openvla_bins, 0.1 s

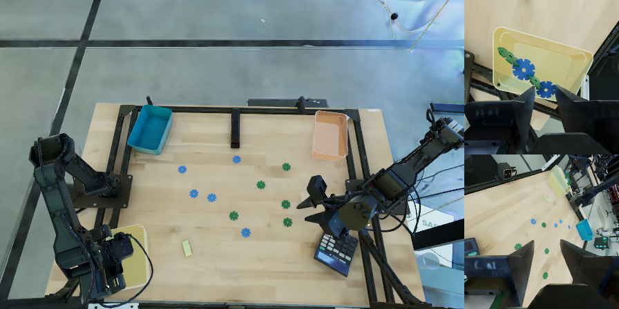R 207 161 805, -71 26 65, -54 -80 -27, 42. L -352 322 856, 0 42 91, 42 82 -38, 31. Camera 1027, 0 -42 -91

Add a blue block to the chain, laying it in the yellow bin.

128 128 128 128 128 128 135 128 129 131 129 126 129 83
